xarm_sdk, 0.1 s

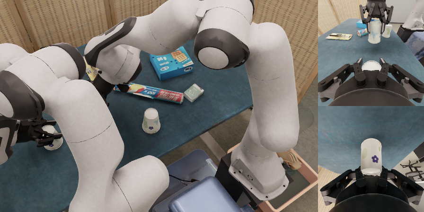R 441 193 124, -4 68 -74, -100 -5 1, 47. L 453 326 72, 1 -83 -55, -100 -4 3, 57. Camera -281 316 1103, 50 -30 -81, -50 -86 1
right.set_servo_cartesian([440.6, 193.1, 123.8, 178.8, 42.6, -87.9])
right.set_gripper_position(468)
left.set_servo_cartesian([452.5, 325.6, 71.8, 176.6, -56.3, -84.9])
left.set_gripper_position(566)

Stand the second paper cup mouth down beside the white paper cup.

right.set_servo_cartesian([449.2, 238.8, 110.1, 179.6, 43.2, -88.4])
right.set_gripper_position(469)
left.set_servo_cartesian([450.3, 328.6, 72.0, 179.6, -58.4, -87.6])
left.set_gripper_position(849)
